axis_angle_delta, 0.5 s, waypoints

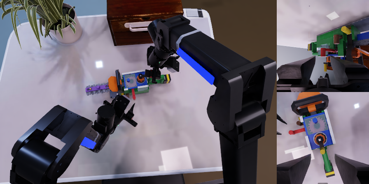R 479 -115 185, 7 25 -97, 97 -26 1, 50. L 369 -14 101, 62 -61 -49, 71 71 1, 36. Camera 206 -40 759, 30 -3 -95, -16 -99 -2

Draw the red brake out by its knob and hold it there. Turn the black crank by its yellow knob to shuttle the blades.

right position: 0.0 0.3 -1.6; rotation: -0.13 0.99 0.09 0.1; gripper: 5.0
left position: 0.9 -0.8 -0.5; rotation: -0.79 -0.60 0.10 0.3; gripper: 3.4
